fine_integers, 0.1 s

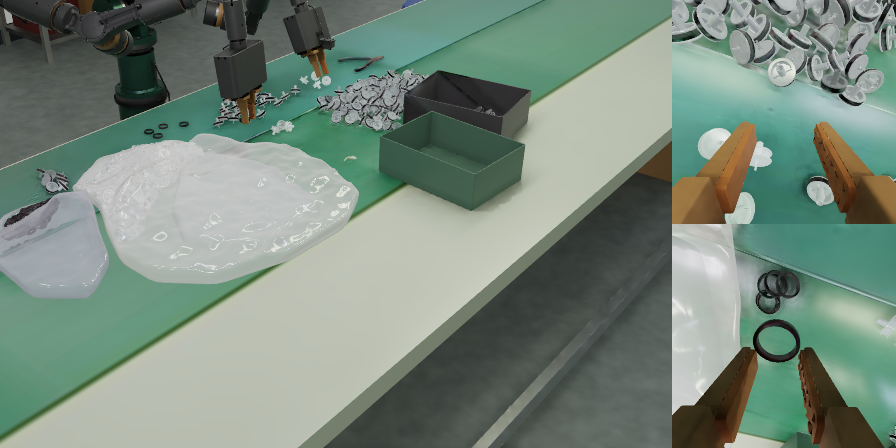R 603 -168 80, 14 -3 -99, -29 95 -7, 22. L 513 174 57, 42 -2 -91, 28 -95 15, 31. Camera 1802 -1306 826, -55 65 -53, 77 64 0
60282,-16805,7980,-4483,29698,-764,2174,51341,17420,5678,29454,4673,6508,3133

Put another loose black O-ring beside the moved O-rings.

54351,-16881,6882,-4116,29740,-699,2033,53355,11545,5522,29424,4592,6071,3108
